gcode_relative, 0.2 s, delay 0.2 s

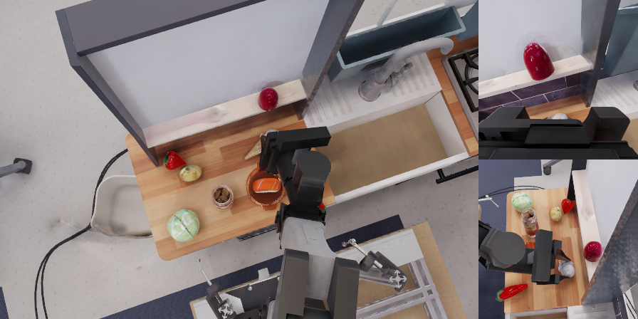R 352 -103 41, 91 -3 -41, -13 -97 -21, 39. Camera 154 41 966, 19 -7 -98, -29 -96 1

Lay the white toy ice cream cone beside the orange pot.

G91 G1 X0.0 Y0.0 Z0.0 A0.0 B0.0 C0.0 S0.0
